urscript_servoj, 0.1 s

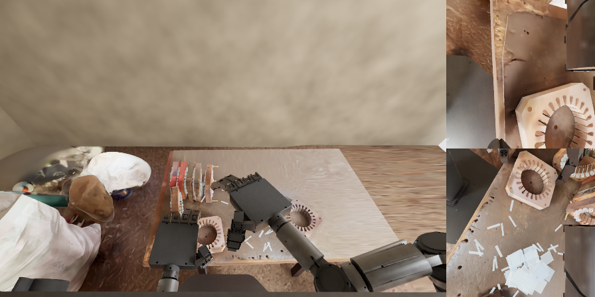R joints 141 -79 -25 97 -42 -72 -68, 308 -42 166, -13 14 -98, -96 25 17, 161, tips -100 2 163, -213 -171 120, -191 -196 121, -52 -80 41, -34 -101 42. L joints -96 -103 -1 40 -98 83 -121, 279 99 35, 0 -3 -100, 78 63 -1, 132, tips -106 20 158, -179 164 137, -156 185 137, -47 84 40, -29 104 40. Torso joints 11. Base. Camera 33 -1 758, 72 0 -70, 0 -100 1
servoj([2.4593, -1.3861, -0.4295, 1.6892, -0.7338, -1.2523, -1.1863]) # right
rq_move(1) # right
set_thumb([-0.100, 0.002, 0.163]) # right
set_index([-0.213, -0.171, 0.120]) # right
set_middle([-0.191, -0.196, 0.121]) # right
set_ring([-0.052, -0.080, 0.041]) # right
set_little([-0.034, -0.101, 0.042]) # right
servoj([-1.6769, -1.8063, -0.0102, 0.6984, -1.7173, 1.4437, -2.1080]) # left
rq_move(55) # left
set_thumb([-0.106, 0.020, 0.158]) # left
set_index([-0.179, 0.164, 0.137]) # left
set_middle([-0.156, 0.185, 0.137]) # left
set_ring([-0.047, 0.084, 0.040]) # left
set_little([-0.029, 0.104, 0.040]) # left
set_torso([0.011])
set_base([0.000, 0.000, 0.0000])

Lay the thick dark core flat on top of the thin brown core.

rq_move(2) # right
set_index([-0.212, -0.171, 0.121]) # right
set_little([-0.034, -0.101, 0.043]) # right
servoj([-1.6749, -1.8062, -0.0147, 0.6943, -1.7172, 1.4415, -2.1095]) # left
rq_move(58) # left
set_thumb([-0.105, 0.019, 0.158]) # left
set_index([-0.180, 0.164, 0.136]) # left
set_middle([-0.156, 0.186, 0.137]) # left
set_ring([-0.047, 0.084, 0.039]) # left
